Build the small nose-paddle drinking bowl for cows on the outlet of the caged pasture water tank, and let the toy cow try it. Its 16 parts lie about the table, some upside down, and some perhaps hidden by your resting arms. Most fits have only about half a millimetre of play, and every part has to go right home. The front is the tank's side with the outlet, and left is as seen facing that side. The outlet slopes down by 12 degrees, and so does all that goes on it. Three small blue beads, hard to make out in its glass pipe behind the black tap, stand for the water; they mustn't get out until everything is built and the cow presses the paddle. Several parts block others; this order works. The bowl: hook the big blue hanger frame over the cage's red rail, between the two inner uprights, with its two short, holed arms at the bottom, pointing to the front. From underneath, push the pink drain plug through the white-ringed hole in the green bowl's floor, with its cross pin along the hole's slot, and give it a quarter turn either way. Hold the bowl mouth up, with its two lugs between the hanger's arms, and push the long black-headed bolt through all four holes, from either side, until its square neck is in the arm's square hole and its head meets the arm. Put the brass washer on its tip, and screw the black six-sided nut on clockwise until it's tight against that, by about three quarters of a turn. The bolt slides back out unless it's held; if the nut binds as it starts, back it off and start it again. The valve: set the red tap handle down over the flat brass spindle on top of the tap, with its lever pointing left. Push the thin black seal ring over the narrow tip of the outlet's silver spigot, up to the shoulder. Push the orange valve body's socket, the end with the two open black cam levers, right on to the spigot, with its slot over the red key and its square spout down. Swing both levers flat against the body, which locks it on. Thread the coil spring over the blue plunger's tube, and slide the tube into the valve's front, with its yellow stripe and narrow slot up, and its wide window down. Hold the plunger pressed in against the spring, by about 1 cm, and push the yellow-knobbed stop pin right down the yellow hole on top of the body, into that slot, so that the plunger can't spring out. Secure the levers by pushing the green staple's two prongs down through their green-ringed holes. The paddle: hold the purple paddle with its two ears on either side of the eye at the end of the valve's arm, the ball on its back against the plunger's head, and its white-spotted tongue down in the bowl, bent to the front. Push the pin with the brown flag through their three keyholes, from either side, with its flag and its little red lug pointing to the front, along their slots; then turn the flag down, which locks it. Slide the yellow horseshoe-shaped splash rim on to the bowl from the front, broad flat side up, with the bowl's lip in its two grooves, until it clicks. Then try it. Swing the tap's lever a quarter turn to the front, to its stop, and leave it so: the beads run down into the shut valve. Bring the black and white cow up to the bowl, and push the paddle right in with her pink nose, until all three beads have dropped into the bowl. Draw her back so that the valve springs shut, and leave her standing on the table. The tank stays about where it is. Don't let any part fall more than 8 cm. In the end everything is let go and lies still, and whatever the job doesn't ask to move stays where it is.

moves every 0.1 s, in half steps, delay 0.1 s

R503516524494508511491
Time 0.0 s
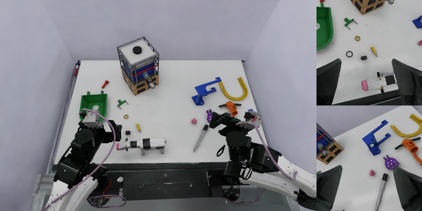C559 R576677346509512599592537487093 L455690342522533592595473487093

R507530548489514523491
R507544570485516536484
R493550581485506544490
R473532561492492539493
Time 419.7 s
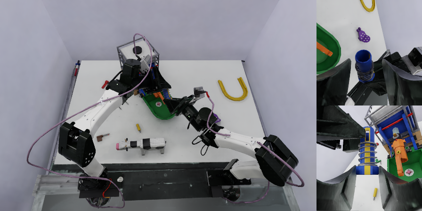C559 R518683372439489579560558555038 L515677384579541546557423471056

L468488476
L472492474
L476502475497502505500
L476510477495502505500
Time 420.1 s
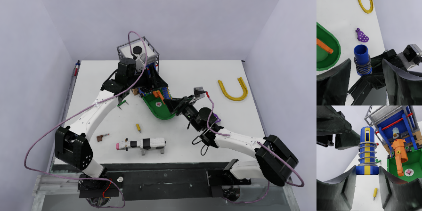C559 R518683372439489579560558555038 L512672382579539547555422470056

L474512477493502506500
L474512477495502505500
L474512477495502505500
L479514480495502505500
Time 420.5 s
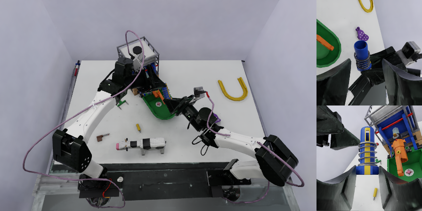C559 R518683372439489579560558555038 L509671381579539547556422471056

L484518481495502505500
L488524484493502506500
L491526486493502506500
L491524486493502506500
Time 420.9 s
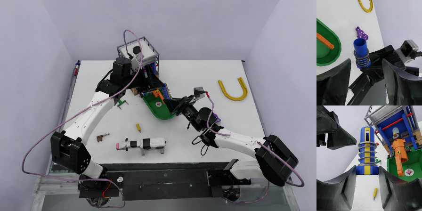C559 R518683372439489579560558555038 L508670380579539547556422471056

L491524488495502505500
L492520490495502503500
L492512493
L497504497
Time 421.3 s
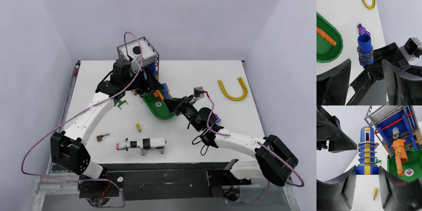C559 R518683372439489579560558555038 L507673379579542545557423472056

hold
hold
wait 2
L481520490491498506495
L463542480483496514495
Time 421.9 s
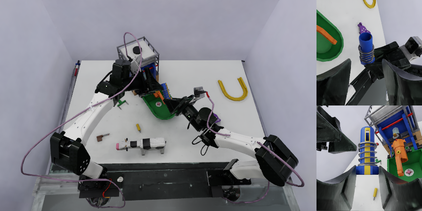C559 R518683372439489579560558555038 L507674378579542545557423473055

L451554474477494517500
L449568474470490521500
L451578474462486525500
L456588477459484529493
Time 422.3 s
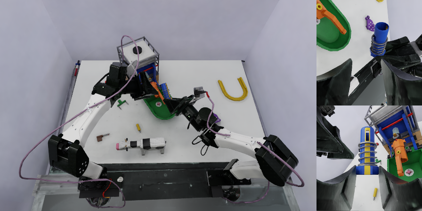C559 R518683372439489579560558555038 L500681374574553542564425483052

L459594480456480532493
L458602487457478536492
L459608491453476539500
L459608493454476541494
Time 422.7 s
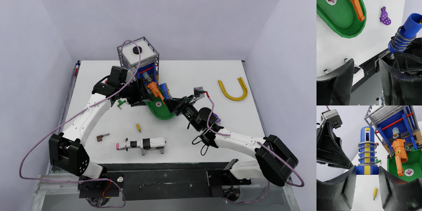C559 R518683372439489579560558555038 L495691371563569536574433500043

L459604493454476543500
L459596493459476544494
L462588494463478545500
L463584492465480547500
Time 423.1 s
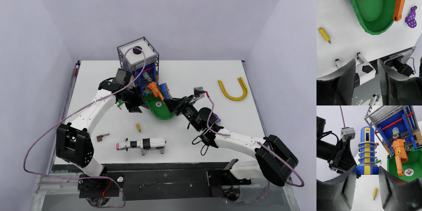C559 R518683372439489579560558555038 L489706369545586525584450520036

L463584492466482549500
L461586490466484551500
L459586489467484552500
L461582488469488552500
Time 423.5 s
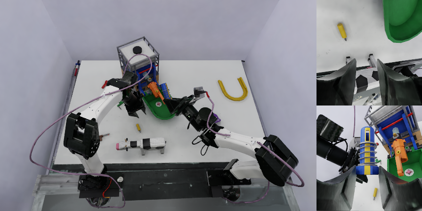C559 R518683372439489579560558555038 L485718368526596512591471531036

L462572488474490549500
L467558491479492542500
L474538492485492532500
L480530494491494523500
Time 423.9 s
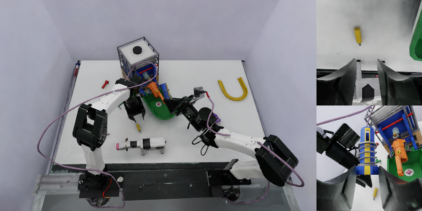C559 R518683372439489579560558555038 L482727367510600502593490534036

L485528497494494518500
L489530496495496515500
L490536494493496514500
L490540494493496514500
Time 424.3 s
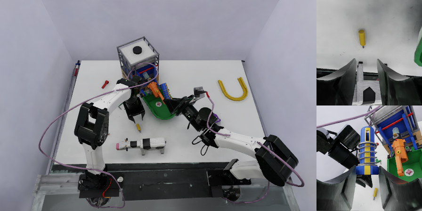C559 R518683372439489579560558555038 L481728367507600502593493535036

L490542494493496514500
L490542494495496513500
L490538494495496513500
L490532494494496511500
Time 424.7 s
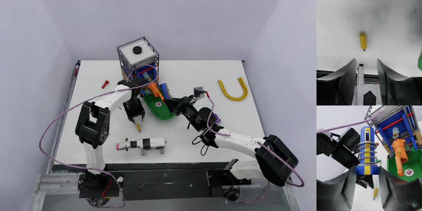C559 R518683372439489579560558555038 L481731367506600501593494535036

L493526495494496511500
L493524495494496511500
L492524493494496511500
L490524494494498511500
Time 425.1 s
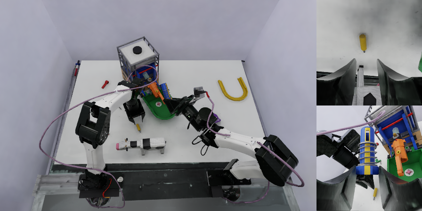C559 R518683372439489579560558555038 L481732367505600501593495536036

L492520493496498511500
L493512495497498507500
L495504497
hold
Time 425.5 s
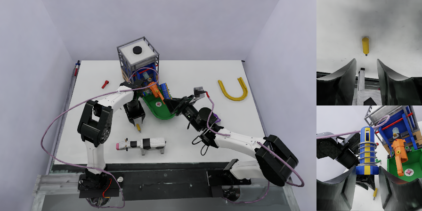C559 R518683372439489579560558555038 L480735366501600499593499537036

hold
hold
hold
L500514498500502502500
L500528498
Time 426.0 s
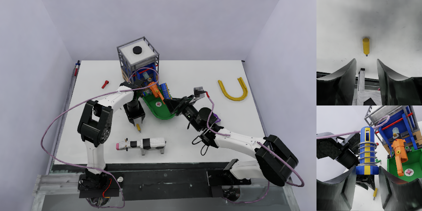C559 R518683372439489579560558555038 L480735366501600499593500537036

L500534500
L503534503
L506528509
L506524509
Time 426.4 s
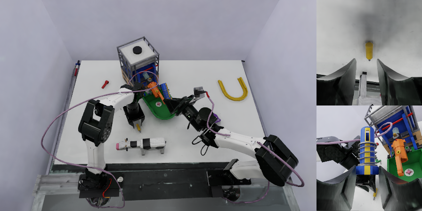C559 R518683372439489579560558555038 L479740365499600498593501537036

L506516509
L506516507
L506518507
L506520507
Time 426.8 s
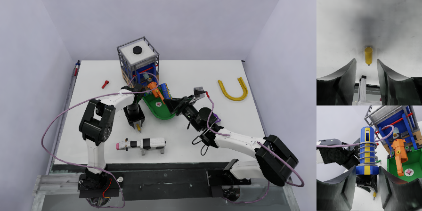C559 R518683372439489579560558555038 L479742365500600499593501537036

L505518505
L506512507
L506506507
L505502505
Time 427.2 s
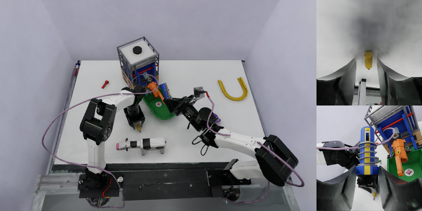C559 R518683372439489579560558555038 L479744365500600499593501537036

L505502505
L505502503
L505502503
hold
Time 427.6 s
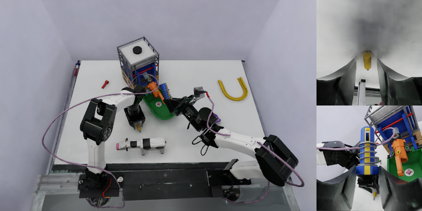C559 R518683372439489579560558555038 L479745366500600499593500536036

hold
hold
hold
L498500500500500502464
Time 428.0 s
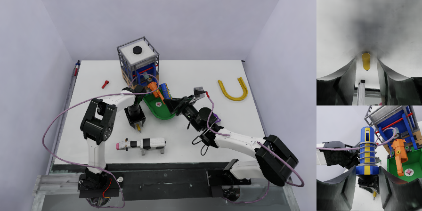C559 R518683372439489579560558555038 L480745366500600499593500536036

L500500500500502502464
L500498500500502502478
L500498500500500500488
L500498500500500500488
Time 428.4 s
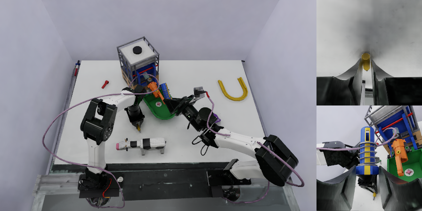C559 R518683372439489579560558555038 L480745366499600500593501536013

L500498500500500500488
L500488500
L500476500
L500452500
L500430502
L500436502
L498450498
L497462495
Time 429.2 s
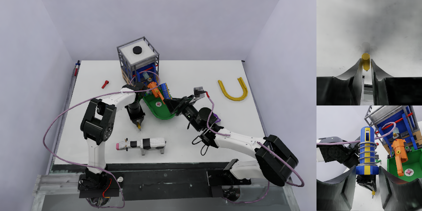C559 R518683372439489579560558555038 L480740367499600499593501536013

L497468497
L500468500
L501468504505500497490
L501472504507500496490
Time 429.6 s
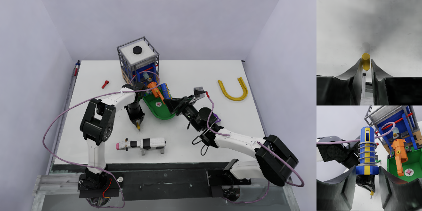C559 R518683372439489579560558555038 L479739366499600498593502536013

L501480506
L500492502
hold
L500506500
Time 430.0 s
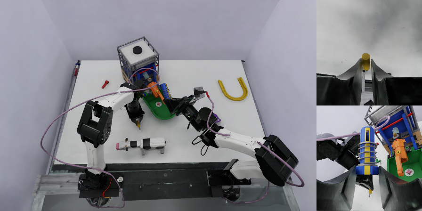C559 R518683372439489579560558555038 L480735366500600501593499536013

L500506500
L500506500
L500506500
L500506498
L500506498
L500506498
L500506498
R505516495507504486490 L506492507503504487490
R512534489514506472490 L514480517508510472490
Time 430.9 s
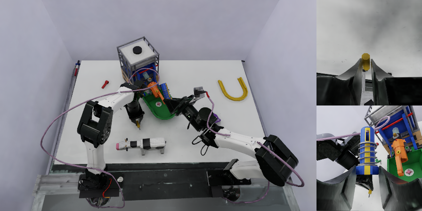C559 R518683372439489579560558555038 L480735366500600501593500536013

R519550484520510461490 L520468524514516460490
R526564480522512452490 L525456531520518452490
R533564480526514449490 L530446532526522449490
R535556482528514449490 L536442533529524446490
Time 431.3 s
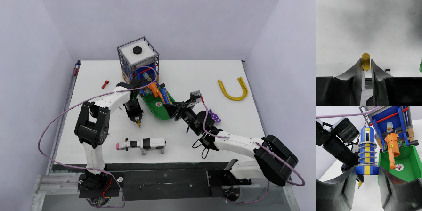C559 R519693369439496579572540557038 L481732369516599505594483530013

R534556486526514449490 L538444533531528448490
R533556491526514449490 L538444533533528448490
R526566507519514449490 L536444535536530449490
R521580520511514446490 L538442534538532451490
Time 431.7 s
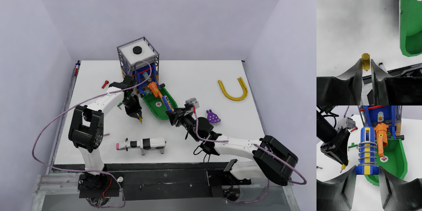C559 R522701367442502581580516557038 L485727372537592513591462517013

R515568521505512460490 L531450528531526462490
R505562534499510467490 L530454524530524467490
R494550546494508475490 L528456523528522467490
R483556561490510475490 L526452523531522466490
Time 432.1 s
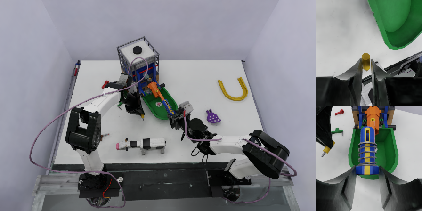C559 R522713370446514583584502554038 L488723375550585518586449504013

R488544550492508481490 L519456520526518472490
R501562549491510479490 L521452522530520471490
R506572554490510482490 L526446525536524467490
R499550551495508487490 L523450521532522470490
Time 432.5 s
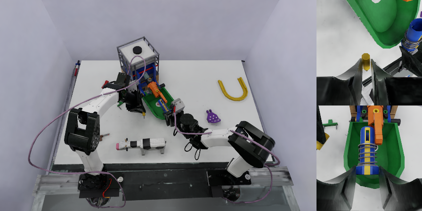C559 R518722377449523583585497553038 L490720378559578521581441493013

R500522537501506494490 L524444523538526467490
R504498518 L525440527542528466490
R504490509 L526436527547532463490
R504492509 L529432528551534464490
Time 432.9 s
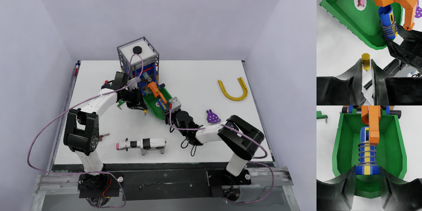C559 R518726380452527583586496551038 L492716381569569524573435478013

R504490509 L528430526555536463490
R504490509 L528428526558538465490
R504492509 L528428525558538467490
R502492508 L526428525561538468490
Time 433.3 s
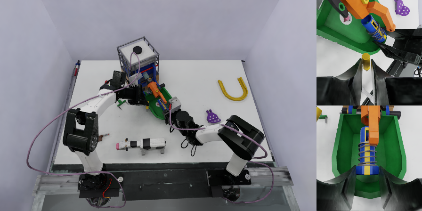C559 R518725381452526584586495551038 L495711384580555525560433457013

R501496506 L526434523561538470490
L524438523561538472490
L523444521560538474490
L523448520560536476490
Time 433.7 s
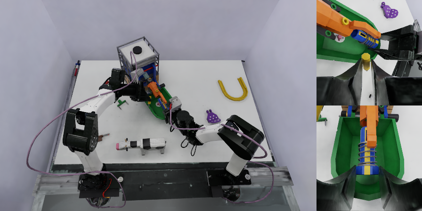C559 R518724381452524584586495551038 L498704387588541525546441434013

L523454520560536476490
L525458519561536478490
L525462519561536480490
L523464520562536482490
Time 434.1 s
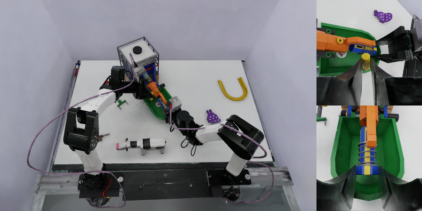C559 R518724381452524584586495551038 L501701390593530521533455417013

L523462520564534482490
L523456520566534483490
L523454520568532483490
L523454520568532485490
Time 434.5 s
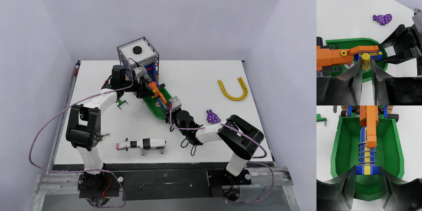C559 R518724381452524584586495551038 L503699393597521515521474406013

L523460520568530485490
L523462520569530487490
L524468515569528487490
L523472513569530487490
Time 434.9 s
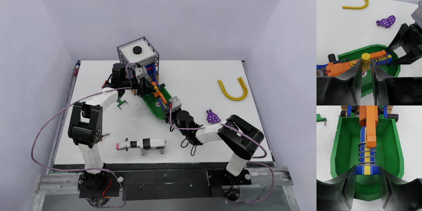C559 R518724381452524584586495551038 L505697397598514511511498401013

L519482510555524488490
L514488507541520491490
L510492506529514492490
L507494505523512493490
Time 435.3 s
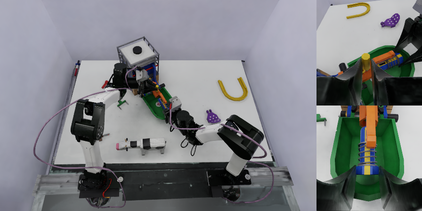C559 R518724381452524584586495551038 L507698399599511507505515401013

L505496505521512493490
L505498503517510494490
L502496502515510495490
L502490500513510495490
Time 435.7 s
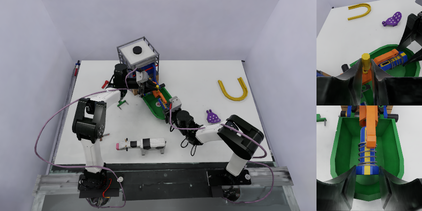C559 R518724381452524584586495551038 L507700400599509506504519402013

L502488498511510495490
L502488498511508495490
L502488498509508496490
L502488498509508496490
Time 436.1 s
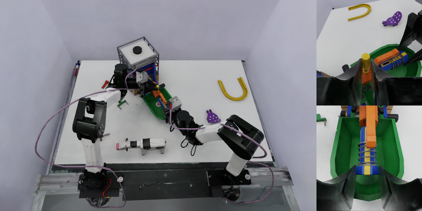C559 R518724381452524584586495551038 L508699400599509505503520402013

L502490498507506496490
L502492498505504497490
L500494498
hold
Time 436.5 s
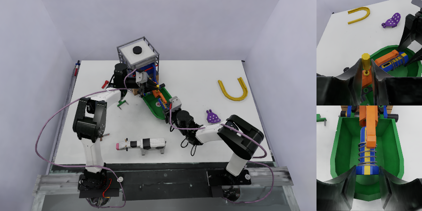C559 R518724381452524584586495551038 L508698399600507502500524403013

hold
hold
L500504500
L500504500
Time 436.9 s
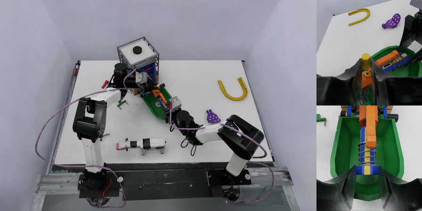C559 R518724381452524584586495551038 L508697399600507502500525403013

L500504500
L498504500
L498504500
hold
hold
